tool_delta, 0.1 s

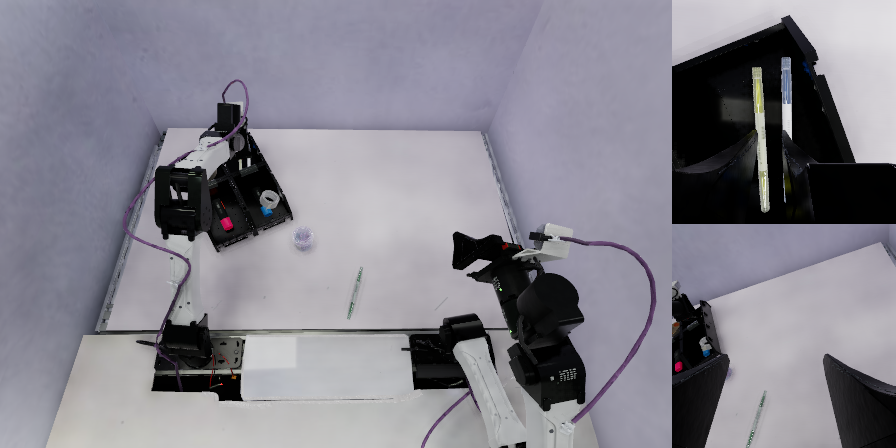R 281 605 325, -7 9 99, 93 38 3, 82. L -281 886 778, -8 71 70, 99 0 12, 21. Camera 942, 2 86 51, 100 -2 0

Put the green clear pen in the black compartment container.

R500500500500500500500 L503500497500500500499
